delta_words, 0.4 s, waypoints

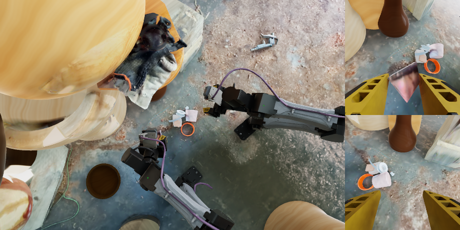R 158 855 194, -63 73 26, 34 -5 94, 75. L -75 872 30, 10 71 70, 99 -16 2, 51. Camera 994, 0 99 15, 100 0 0

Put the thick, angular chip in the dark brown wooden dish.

R left 31 down 13 near 57 tipaway 3 cw 20 tipleft 8 open 1 L left 113 down 17 near 115 tipnear 6 ccw 4 tipleft 7 close 14
